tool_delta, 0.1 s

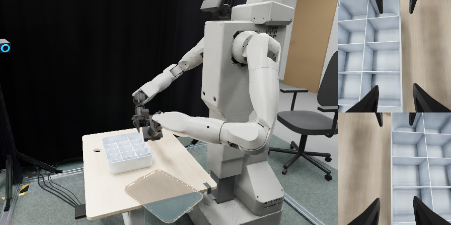R -157 588 1292, 16 76 -63, -93 -11 -36, 41. L -113 586 1177, -31 76 57, 92 11 36, 41. Camera 714, 0 34 94, 100 0 0

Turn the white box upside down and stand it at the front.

R494497508500500500499 L493502507500499500499
